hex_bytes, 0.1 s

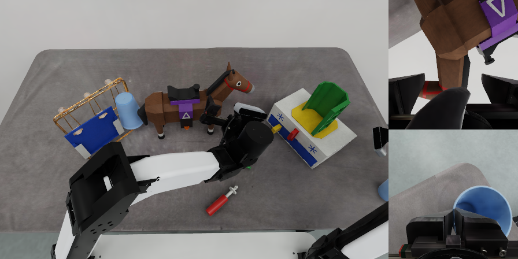R 607 594 228, 36 87 -34, -50 -12 -85, 3. L 81 496 388, -17 12 98, -86 -50 -9, 88. Camera 695, 0 85 52, 100 0 0

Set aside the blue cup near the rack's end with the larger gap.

8058038027F580A803FFF80080080080080080000F
